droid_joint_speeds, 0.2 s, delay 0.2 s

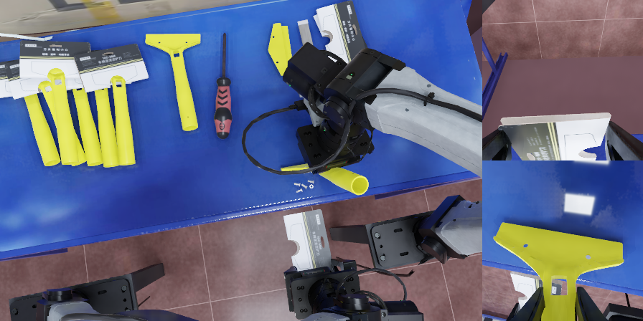R joints 35 89 56 -65 -17 29, 151 -142 58, -28 15 -95, 7 -98 -18, 22. L joints -100 128 94 -59 -20 81, -16 -102 5, 35 -2 -94, 4 100 -1, 67. Camera 75 7 799, 15 -3 -99, -20 -98 0

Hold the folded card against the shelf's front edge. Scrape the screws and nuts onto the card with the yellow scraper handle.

[0.00, 0.00, 0.00, 0.00, 0.00, 0.00, 1.00, 0.03, 0.05, 0.07, -0.01, 0.00, 0.03, 0.73]
